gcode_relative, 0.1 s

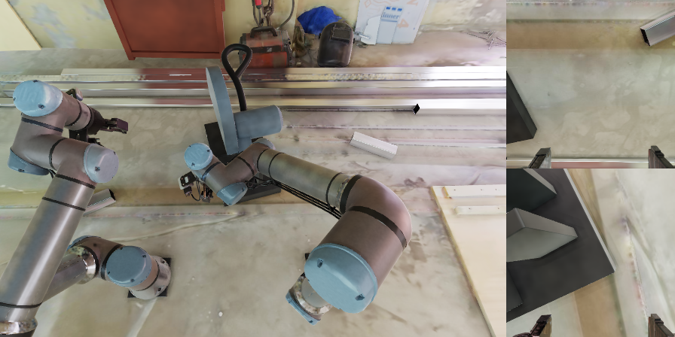R 293 88 175, 22 0 -98, -95 23 -21, 88. L 375 389 411, 45 0 -89, 1 100 0, 87. Camera -191 -41 1084, 52 -2 -85, -3 -100 1

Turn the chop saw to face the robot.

T1 G91 G1 X-1.5 Y3.9 Z-8.1 A-0.9 B-1.1 C0.7 S87.6
